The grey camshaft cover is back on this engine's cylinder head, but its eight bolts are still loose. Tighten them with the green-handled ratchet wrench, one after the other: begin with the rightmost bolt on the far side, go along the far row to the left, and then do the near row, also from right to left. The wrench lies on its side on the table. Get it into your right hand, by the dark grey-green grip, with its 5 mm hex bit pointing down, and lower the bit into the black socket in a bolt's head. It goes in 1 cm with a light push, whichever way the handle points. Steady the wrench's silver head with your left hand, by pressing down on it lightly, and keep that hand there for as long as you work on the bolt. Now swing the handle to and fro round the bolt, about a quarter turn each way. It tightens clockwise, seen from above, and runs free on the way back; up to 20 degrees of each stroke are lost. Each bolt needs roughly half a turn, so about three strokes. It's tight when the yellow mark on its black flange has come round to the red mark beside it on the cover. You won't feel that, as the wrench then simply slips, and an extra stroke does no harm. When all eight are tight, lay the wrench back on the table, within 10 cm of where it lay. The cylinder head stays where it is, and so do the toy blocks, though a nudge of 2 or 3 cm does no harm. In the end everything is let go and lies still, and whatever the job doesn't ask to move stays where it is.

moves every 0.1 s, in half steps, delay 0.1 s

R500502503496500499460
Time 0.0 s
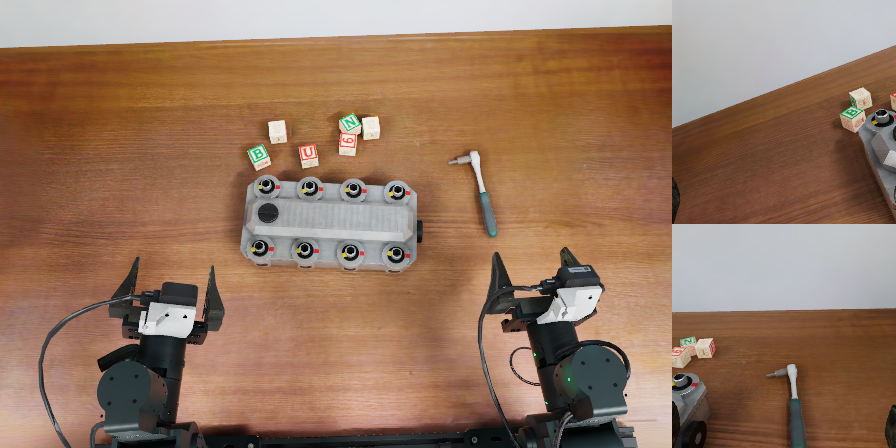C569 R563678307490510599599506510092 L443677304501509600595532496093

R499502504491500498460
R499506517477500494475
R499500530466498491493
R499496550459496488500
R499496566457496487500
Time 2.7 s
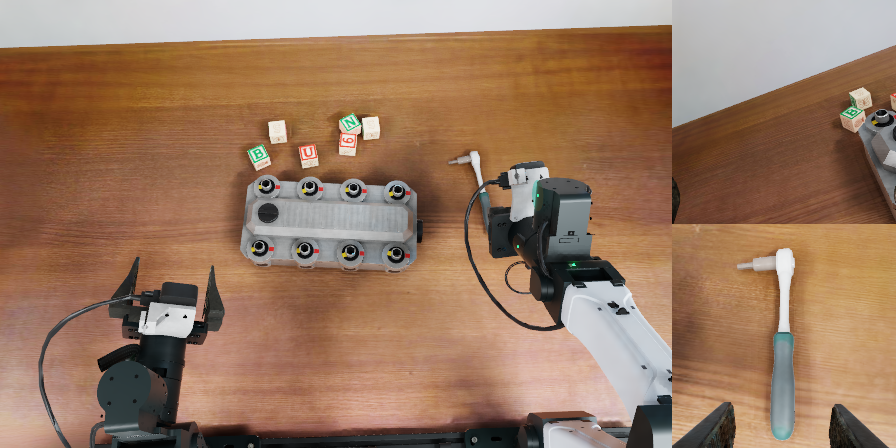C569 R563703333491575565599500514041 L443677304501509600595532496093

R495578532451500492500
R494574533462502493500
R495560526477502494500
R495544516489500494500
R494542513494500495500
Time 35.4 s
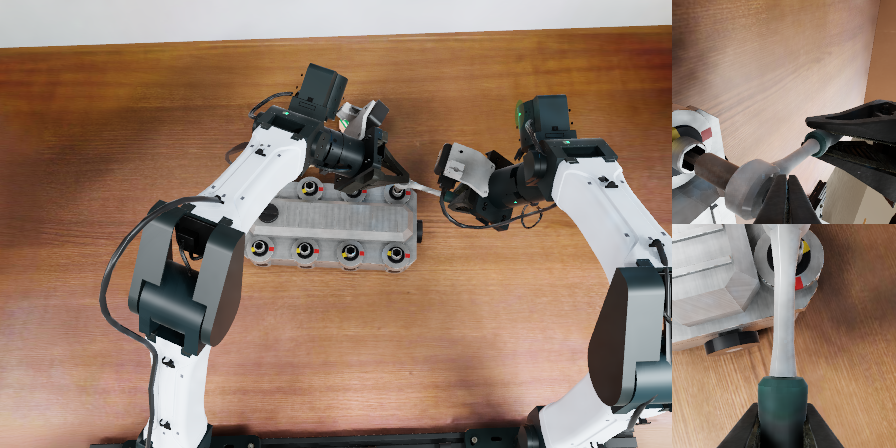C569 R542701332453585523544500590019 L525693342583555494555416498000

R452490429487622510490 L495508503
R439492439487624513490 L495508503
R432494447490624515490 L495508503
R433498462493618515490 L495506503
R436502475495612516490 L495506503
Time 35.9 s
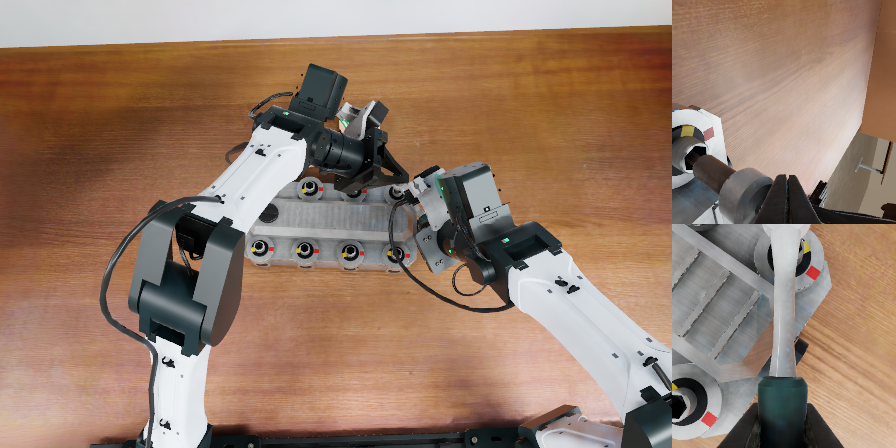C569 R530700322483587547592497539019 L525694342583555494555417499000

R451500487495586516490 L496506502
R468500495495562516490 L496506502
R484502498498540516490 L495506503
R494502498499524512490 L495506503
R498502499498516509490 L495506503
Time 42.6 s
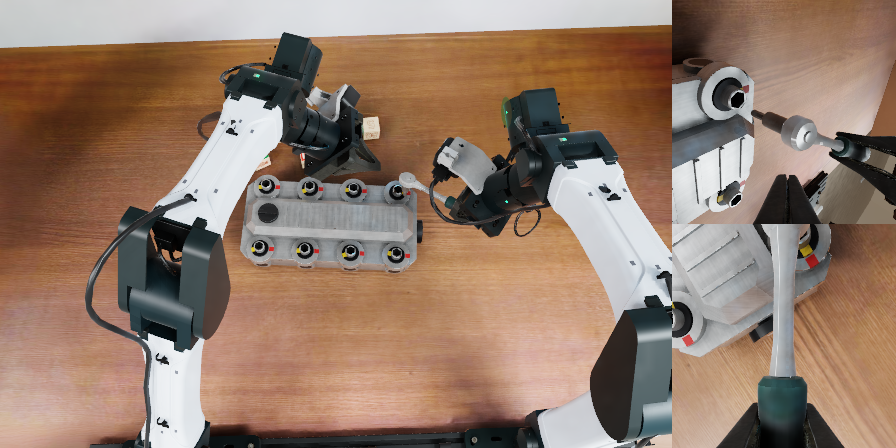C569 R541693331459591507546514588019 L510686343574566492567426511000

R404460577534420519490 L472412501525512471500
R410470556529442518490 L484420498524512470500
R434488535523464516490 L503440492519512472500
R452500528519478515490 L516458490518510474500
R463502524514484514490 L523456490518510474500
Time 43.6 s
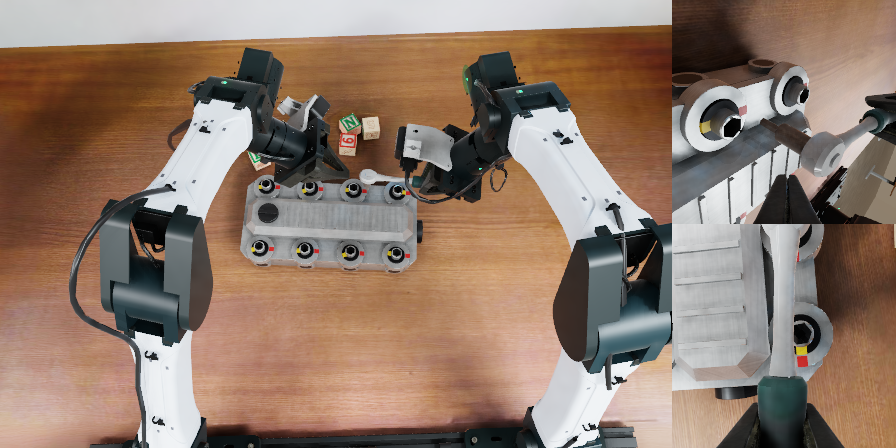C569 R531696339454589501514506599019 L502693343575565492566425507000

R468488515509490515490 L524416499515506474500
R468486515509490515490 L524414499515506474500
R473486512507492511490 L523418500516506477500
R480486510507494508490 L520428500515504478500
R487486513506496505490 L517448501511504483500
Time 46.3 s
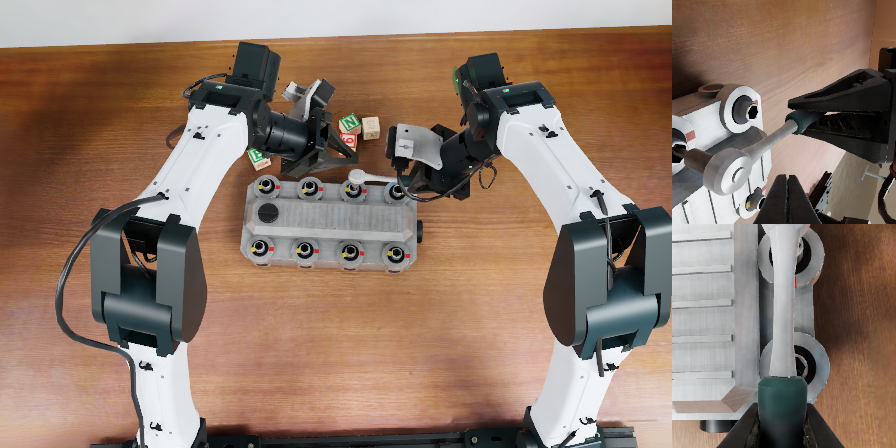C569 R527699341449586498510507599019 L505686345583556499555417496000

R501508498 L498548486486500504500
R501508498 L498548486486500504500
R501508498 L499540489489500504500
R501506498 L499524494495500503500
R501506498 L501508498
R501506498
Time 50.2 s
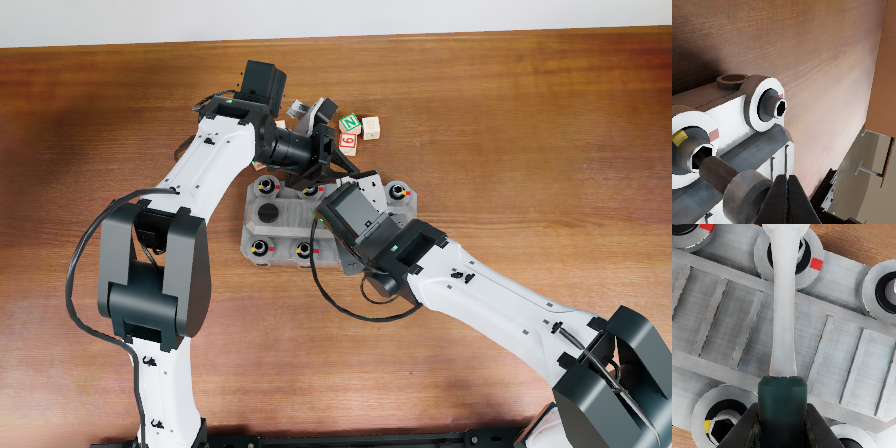C569 R507700321497587549598494516019 L506694343583555495555417500000

R487496500498530516490 L496508502
R499496502499510514490 L496508502
R526496503500474510490 L496508502
R547494502501444508490 L496508502
R565492511499416504490 L496508502
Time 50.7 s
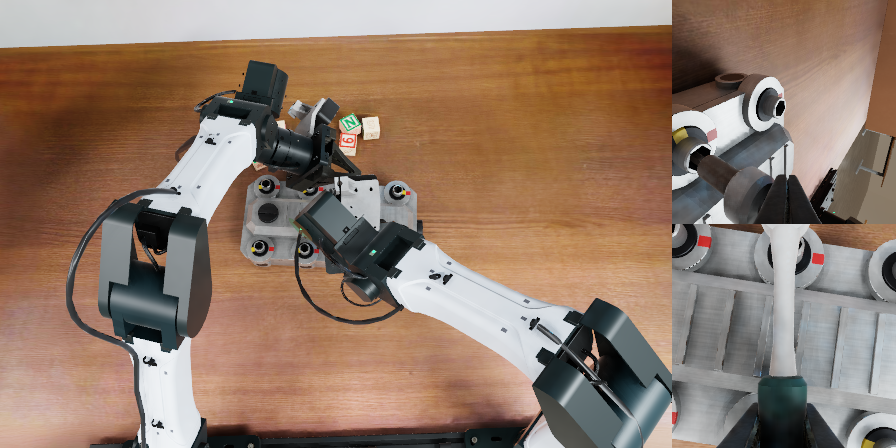C569 R508700321491586550599501516019 L507694343583556495556417499000

R574492520499398502490 L497508500
R575492534500390500490 L496508499
R571496543503386500490 L496508499
R559496554506384499490 L494508501
R550496565508382499490 L494508501
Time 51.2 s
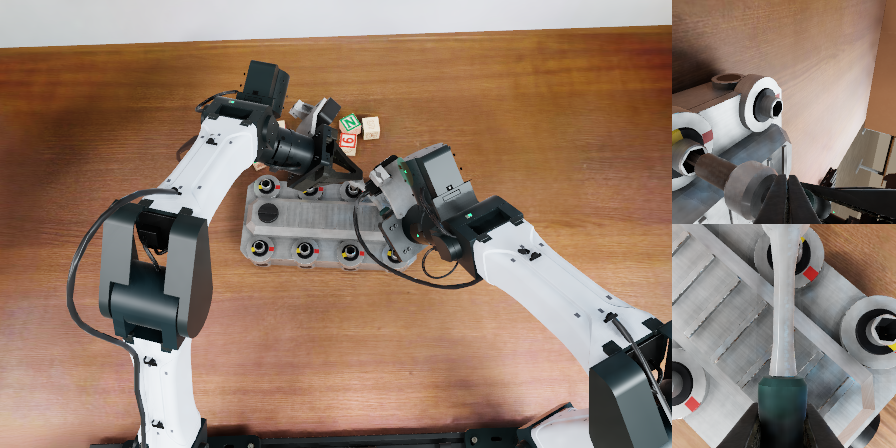C569 R520700328460587528569508572019 L507693343583555495555417499000

R535498568510386500490 L494508501
R524498570513392500490 L494508501
R511500554516418502490 L494508501
R505500539518440504490 L494508501
R500500516512472504490 L494508501
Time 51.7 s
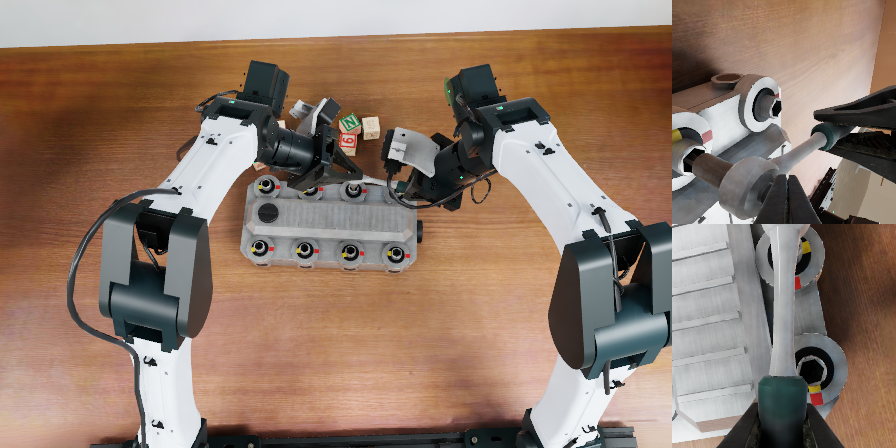C569 R526700340452588502517507598019 L507693343583555495555417499000

R502502504509492505490 L494508501
R499500476505528507490 L494508501
R496500453504558508490 L494508501
R482496435497586508490 L493508502
R470490428491604505490 L492508504
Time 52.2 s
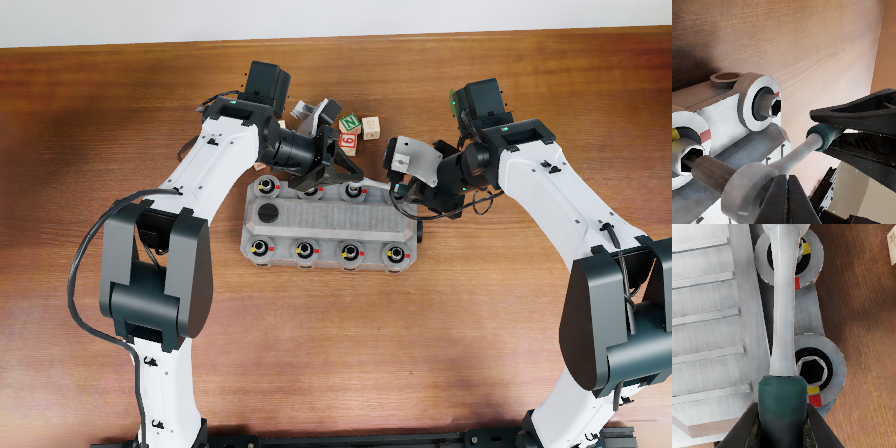C569 R524700334453586521539499592019 L507693343583555495555417499000

R459490429488614506490 L493508502
R449492432490618510490 L493508502
R439494442490620513490 L493506502
R432496451492620514490 L493506502
R432498467493614515490 L493506502
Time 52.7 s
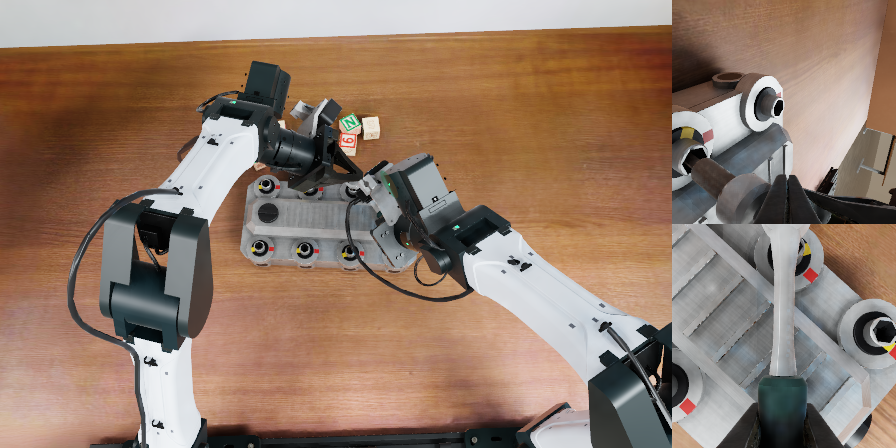C569 R515700324479587545586495550019 L507694343583556495556417499000

R432496482494608518490 L493504502
R448496495495582519490 L493504502
R464496500496560518490 L495504503
R482498501495536516490 L495504503
R489498501497522513490 L495504503
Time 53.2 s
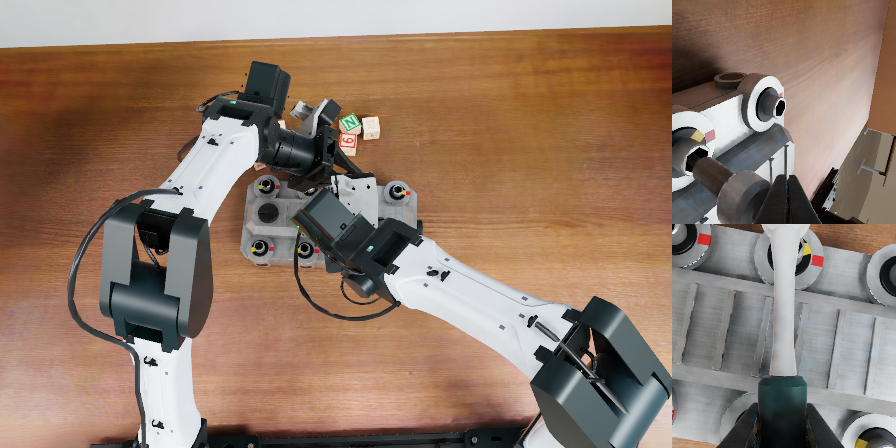C569 R505700321499587550600497507019 L507694343583556495556417499000

R496498502497514510490 L495504503
R499500502497510508490 L493504502
R500498500497508508490 L493504502
R500498500498508506490 L493504502
R500498500496506505490 L493504502
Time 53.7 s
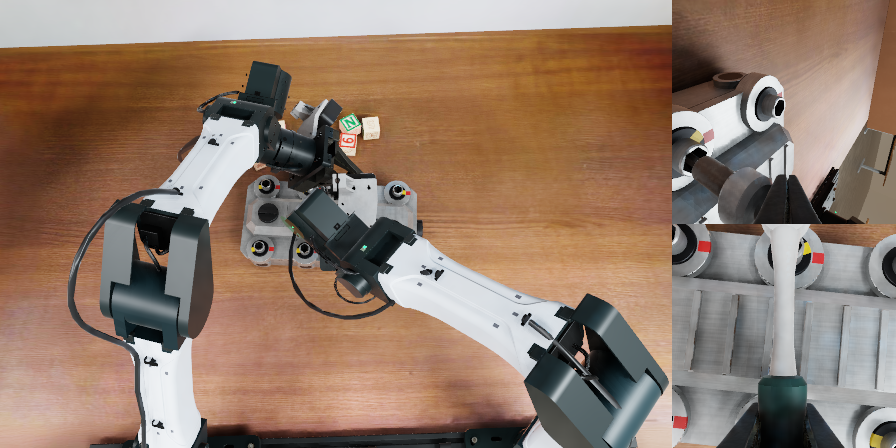C569 R505700321499587549600500503019 L507694343583556495556417499000

R500498503498504503490 L493504502
R499498502 L492504504
L492504504
L492504504
R503498500502492501490 L492504504
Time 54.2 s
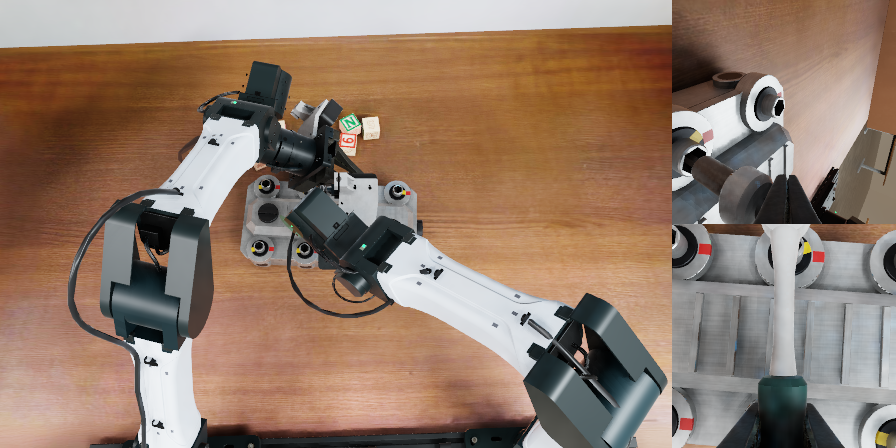C569 R504700321498587549600501501019 L507694342583556495556417499000

R508498499502486501490 L492504504
R532500498503458500490 L492504504
R553498501504432501490 L492504504
R571498510504408498490 L492504504
R576498519505394494490 L492504504
R576500532508384493490 L492506504
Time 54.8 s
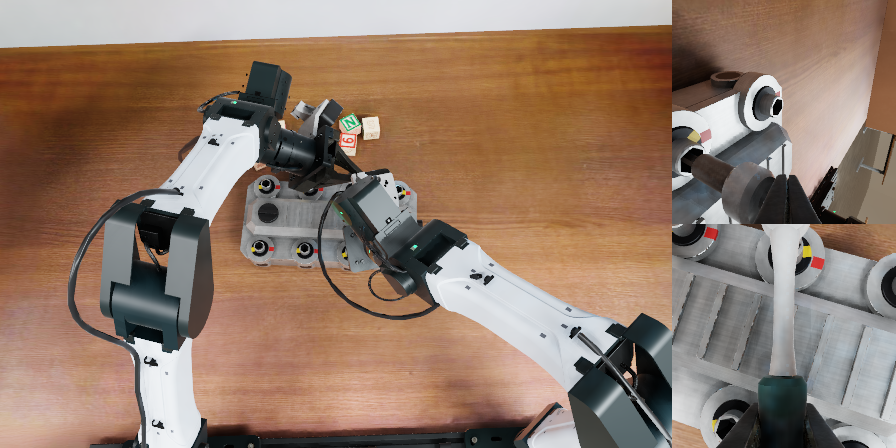C569 R513700323476587543593508536019 L508694342583555494555417499000

R573502543511380493490 L491506505
R562504554513378493490 L491506505
R550502565516378492490 L491506505
R537502570519382495490 L491506505
R524504570522386495490 L491506505
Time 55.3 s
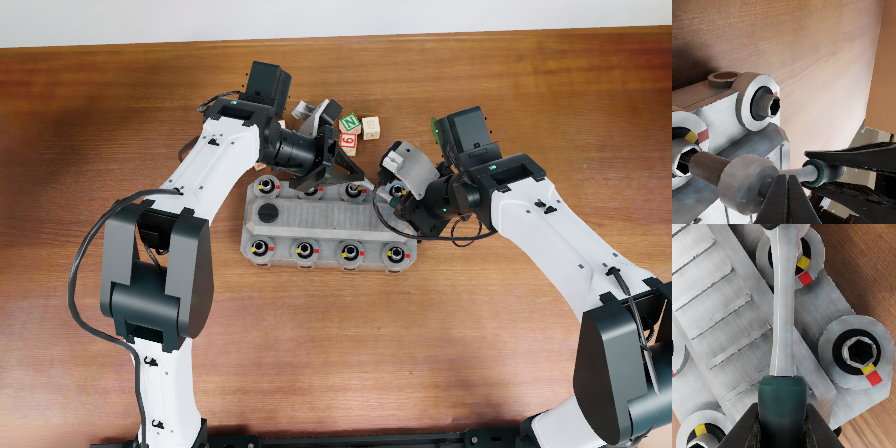C569 R524699333452587512548514587019 L508693342583555494555416499000

R512504556524412496490 L491506505
R503504541524434499490 L491508505
R501506518521464499490 L491506505
R499506504516486500490 L491506505
R496506476512522501490 L491506505
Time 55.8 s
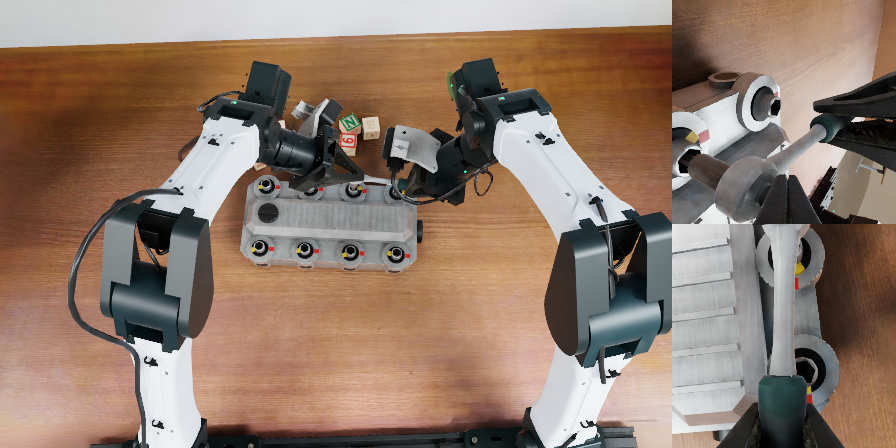C569 R526700340450587500517509598019 L508693342583555494555417499000

R493504454509552502490 L491506505
R481500437504580501490 L491506505
R472494429497598500490 L491506505
R458494431494608501490 L491506505
R448494434493614502490 L491506505
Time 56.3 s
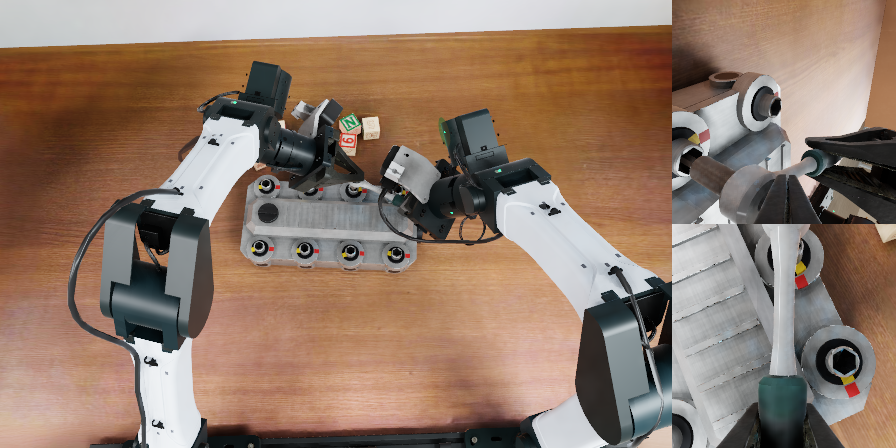C569 R522700330458586529559502581019 L508694342583555494555417499000

R438498443495614503490 L491506505
R433500452496616505490 L492506504
R432504467498610506490 L493506505
R434504481497604508490 L492504504
R451504492498578509490 L492504504
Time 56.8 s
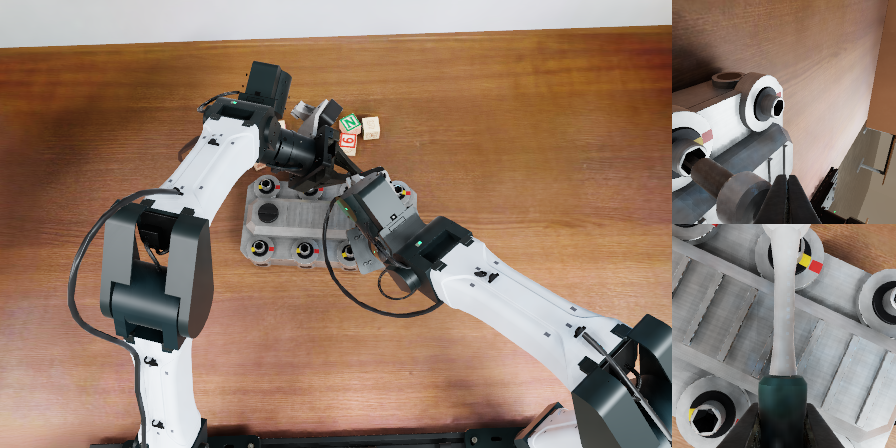C569 R509699322490588547597497525019 L507694343583556495556417499000

R467506500500556510490 L492504504
R489504501501526508490 L492492504
R503504500503504505490 L492484504
R524500501504472501490 L488452506
R543496501504448501490 L487422507
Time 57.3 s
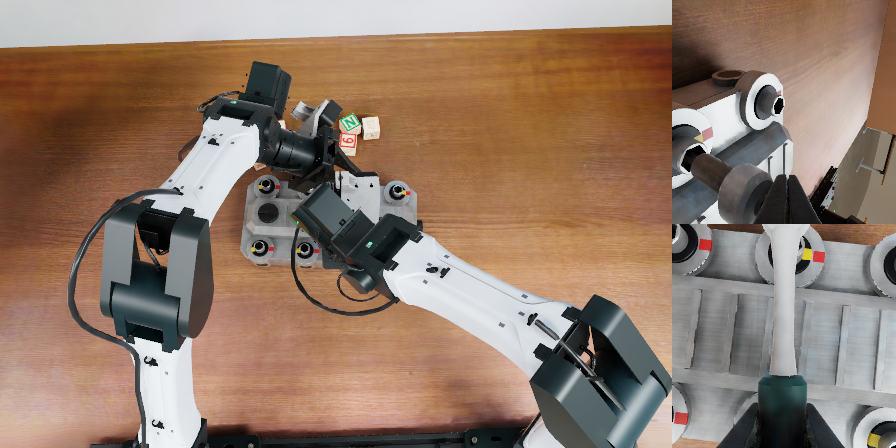C569 R506700321495587549600502507019 L507694341582557493557418502000

R558468510504424498490 L488392516510500497500
R564444515505410497490 L493366522516502490500
R564426525509404495490 L507364523521504483500
R561414533515400497490 L514380518522504479500
R544430545517396498490 L507408511517504478500
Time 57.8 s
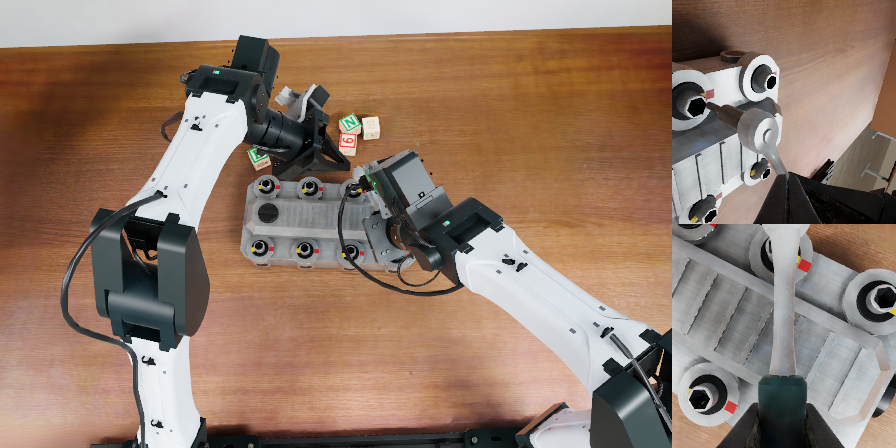C569 R521695324476591533588506547019 L502683343577563493564423505000

R509436556521388509490 L497424508515504478500
R471460559520384510490 L476426511516502480500
R449484554518384509490 L460426515517500478500
R420484557520388510490 L452428516520500478500
R407474559523394513490 L449430516520500478500
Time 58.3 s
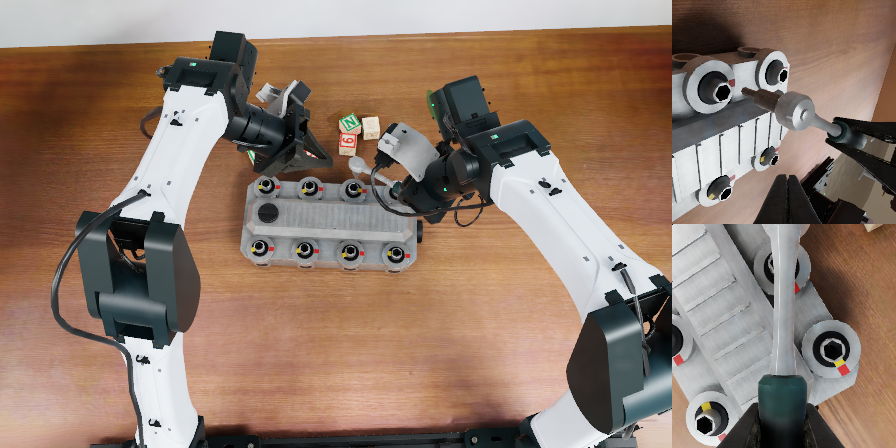C569 R521692335459591510546511588019 L492683343576564494564424510000

R415474550524418514490 L466436514523502477500
R424482535524440514490 L480444515523504477500
R444498512519460512490 L501464511521504476500
R462510503514474511490 L515484507519506476500
R475512503513482510490 L522486502513504477500
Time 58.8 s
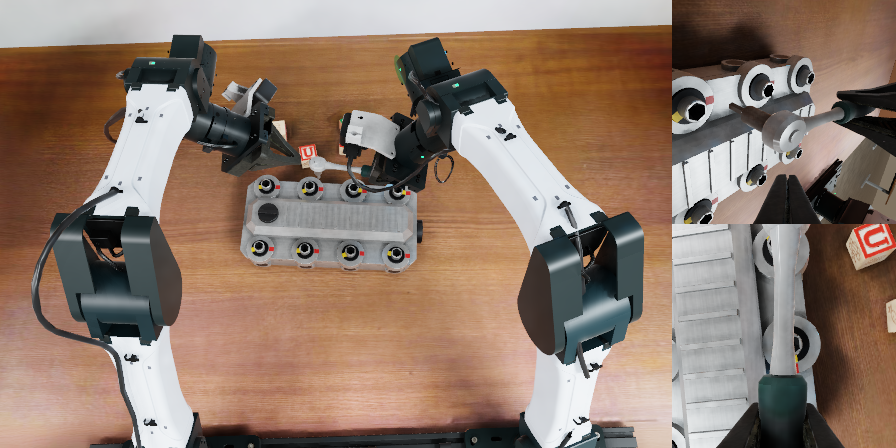C569 R511692343453588503516505599019 L484686344577564497564424508000

R480514497508486509490 L522472502513504477500
R485512490503488505490 L522458505513504477500
R483504492503488505490 L523450506513504477500
R483502492505488507490 L522446507513502477500
R482500494505488507490 L522446507513502477500
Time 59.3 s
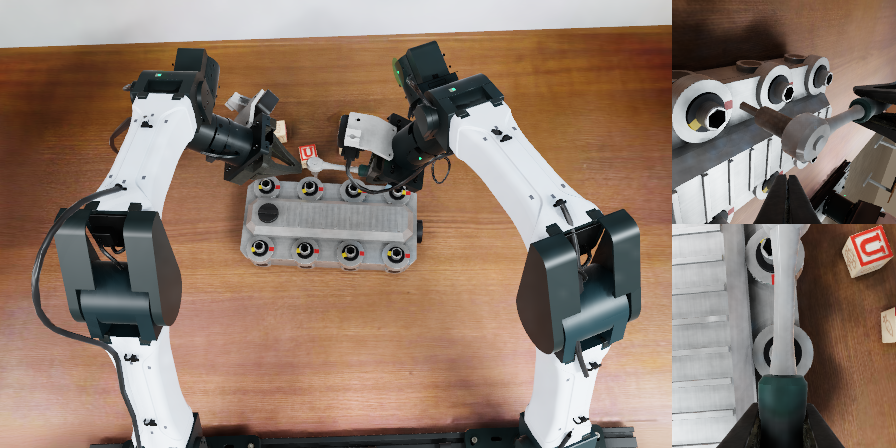C569 R511694343453588504515504599019 L484689343576564496564424507000

R483500492505488507490 L522446507513502477500
R483500492505488507490 L522446507513502477500
R486500492503490505490 L522448505510502477500
R489496494502494504490 L518452504509502482500
R494494498 L514456501508502486500
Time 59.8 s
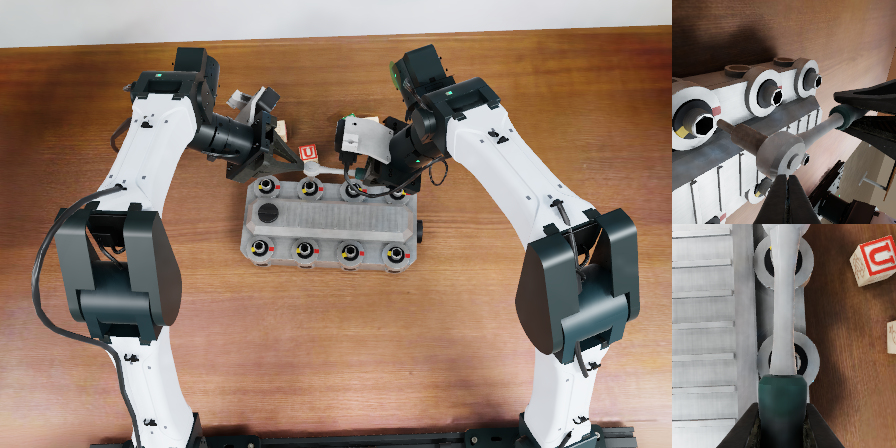C569 R509695342451587502510503599019 L485687344580560497560420506000

R497494500 L510462503509502489500
R500496500 L506468502508502493500
L505478504505500497500
L502486504
R502496501 L500494503
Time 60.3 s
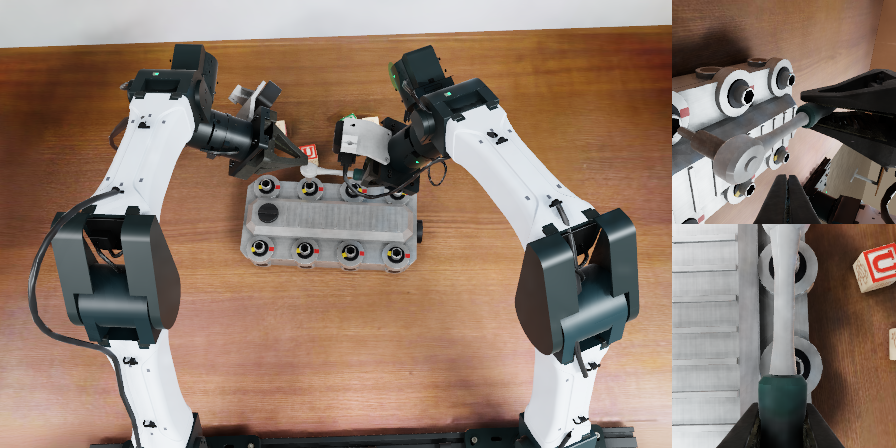C569 R508695342450587502510503599019 L486683344583556499556417503000

R500496503
R500496503
R500496503
R502496501
R502496501
R500496503
R502496501
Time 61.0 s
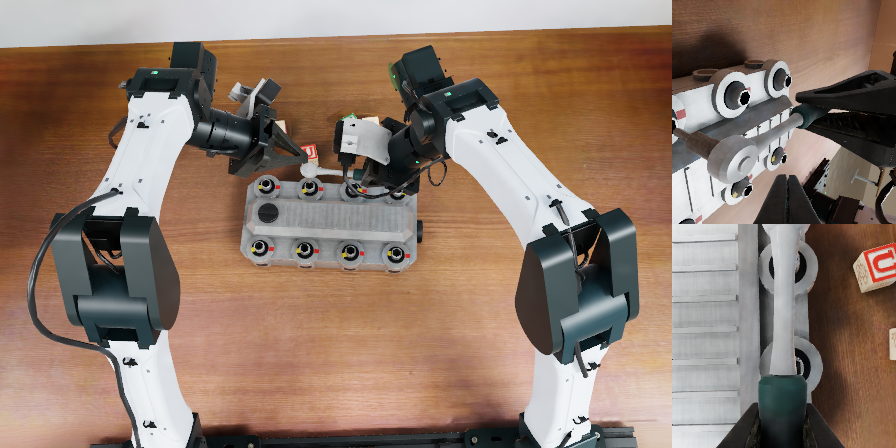C569 R508695342450587502510503599019 L487682345583556499556417503000

R500496503
R500496500
R500496503
R502496501
R502498501
R500500500 L500504500
R500504500498500499490 L502516501
R501510498 L504530501
R501510498497500498490 L505538497
R501512498 L504544488492500501500
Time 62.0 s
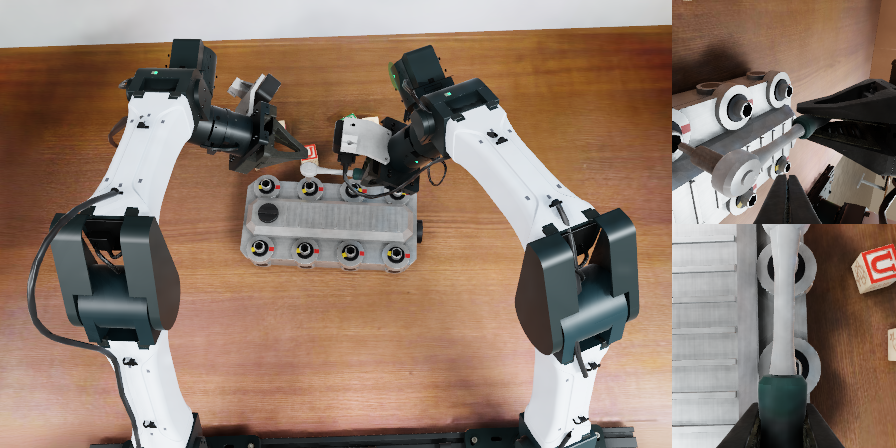C569 R508695342450587503510503600019 L486683347583556502556417500000

R501512498 L502538484489500501500
R501512498 L502532484489500501500
R501512498 L502528484490502500500
R501512498 L502528484490502500500
R501512498 L502526484490502500500
R501510498 L502526484490502500500
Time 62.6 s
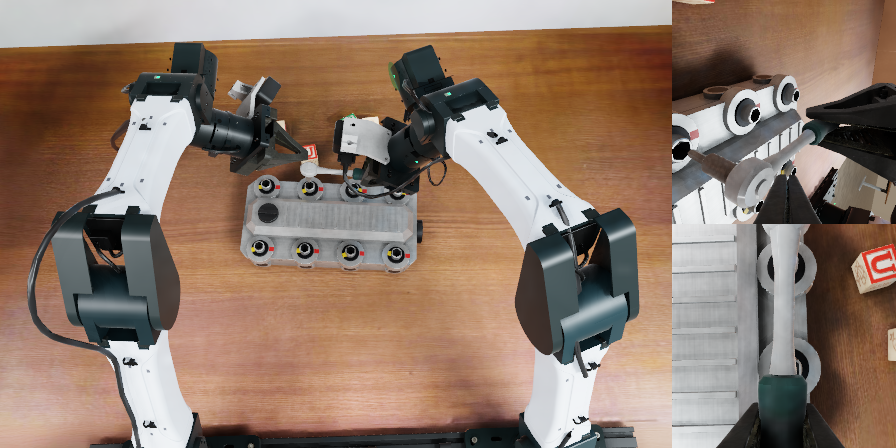C569 R508695342450587503510503600019 L486685347582557502557418501000

R501510498 L503524487492502501500
R501510498 L502518491493502499500
R501510498 L502514494
R500508500 L502512497
R500504500 L502512497
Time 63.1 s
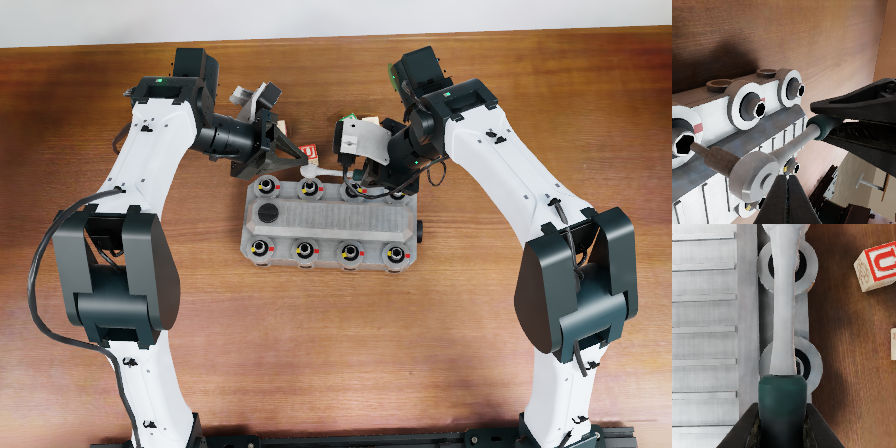C569 R508696342451587501510504599019 L486686346582557501557418501000

L501512498
L501510498
L500506500
hold
hold
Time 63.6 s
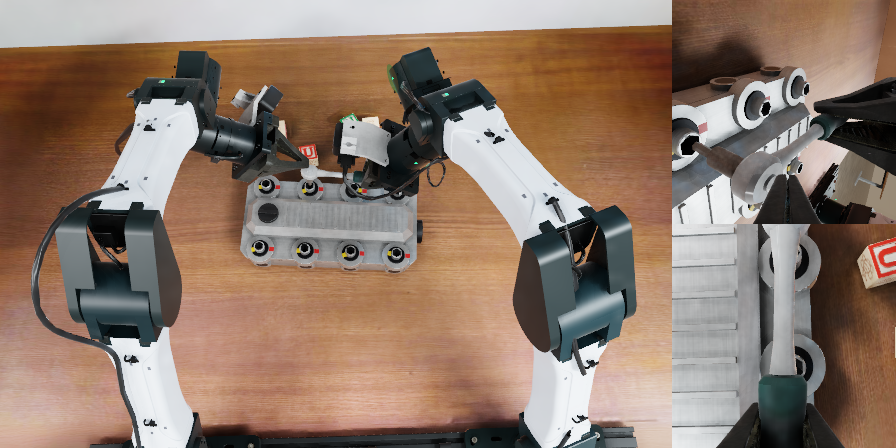C569 R508696342451587501510504599019 L487688345582557500557418503000

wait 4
R500500500498500499490
R500504500 L500502500
R500512500497500500490 L501508498
R500518500496500499490 L504514495
R500518500 L505520494
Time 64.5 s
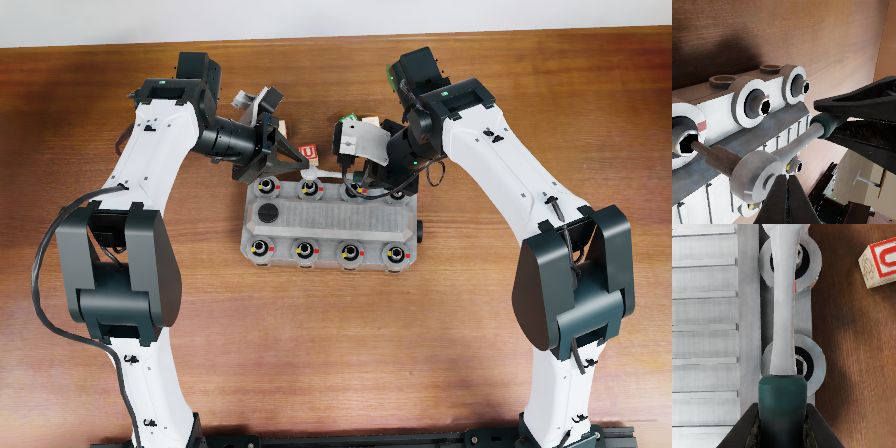C569 R508697342452588500510505599019 L487689344583556499556418504000

R502516501 L505518497
R500508500 L504510498
R500506500
R500506500
R500506500
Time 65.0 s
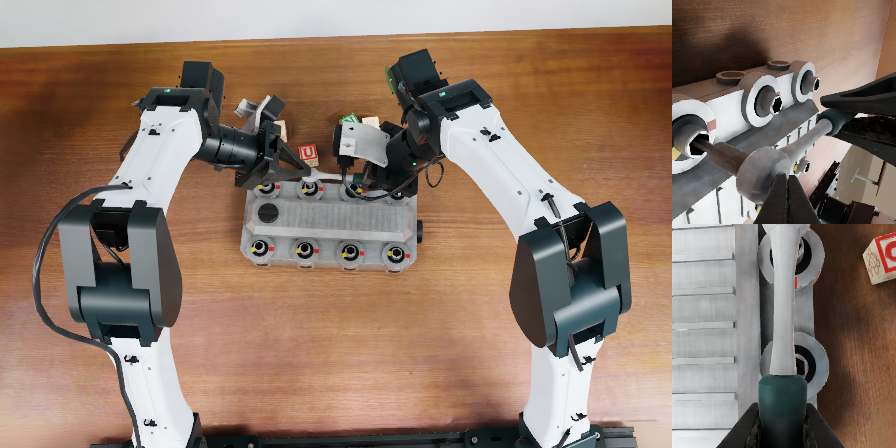C569 R509698342452588500510506599019 L487692344583556498556417503000

R500506500
R500506500
R501506498
R501504498
R500504497 L500496500
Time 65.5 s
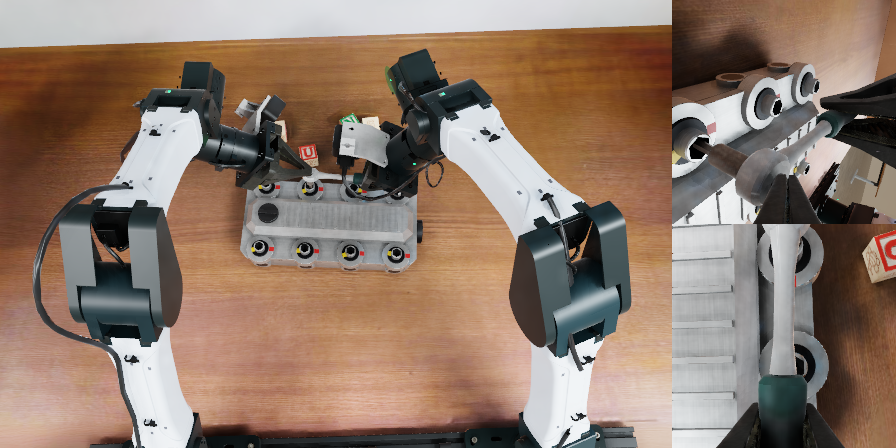C569 R509698342452588500510506599019 L487692344583556499556417504000

R500504497
R500504497 L498496499
R500504497 L498496499
L497496500
L497494500
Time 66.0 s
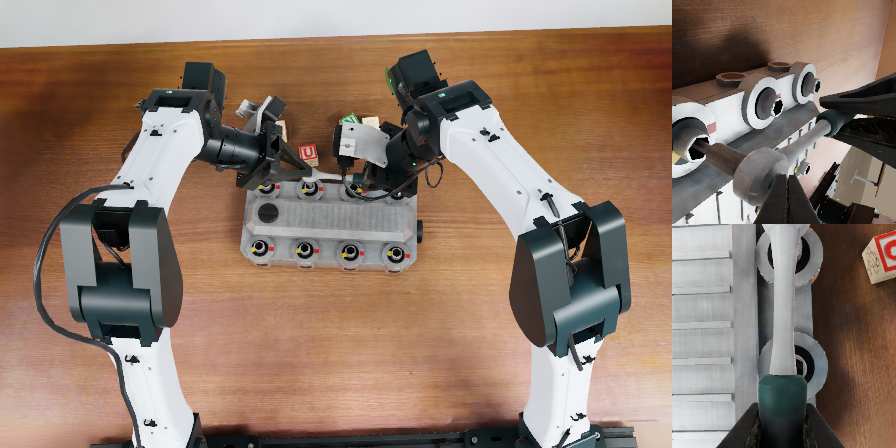C569 R508699342452588500510506599019 L488692344583556498556417504000

L497494500
L499494502
L499494502
L500494500
L500494500
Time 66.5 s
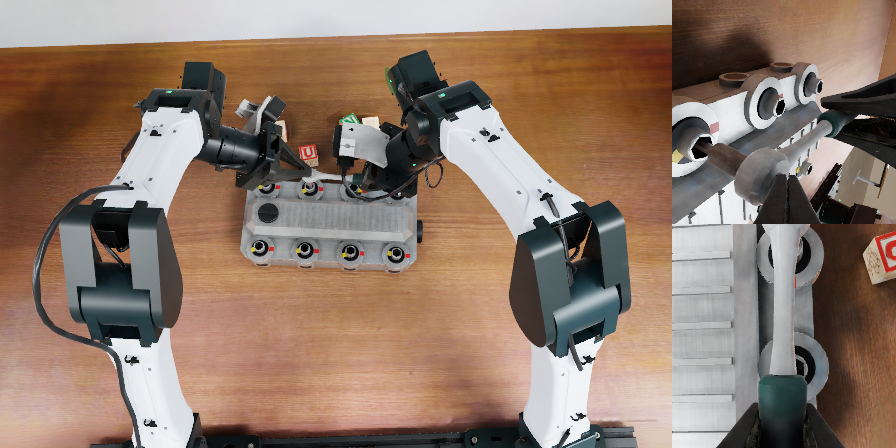C569 R508699342452588500510506599019 L487692344582557499557418504000

L500498500
L502500501
L500508503
L502514504
R502502494498506499490 L502518504
R501502488499514502490 L502520501
R500500467499540502490 L500518500
